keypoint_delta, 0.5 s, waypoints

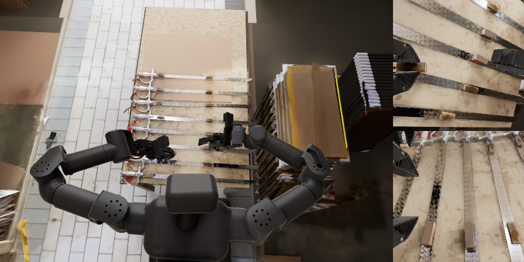R 53 1211 319, -57 82 5, 82 57 -9, 63. L -123 1214 270, 57 82 4, 18 -8 -98, 15. Camera 1313, 0 95 31, 100 -1 0

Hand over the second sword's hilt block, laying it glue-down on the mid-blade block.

R506491491451372503389436509 L492490538576407497586405486
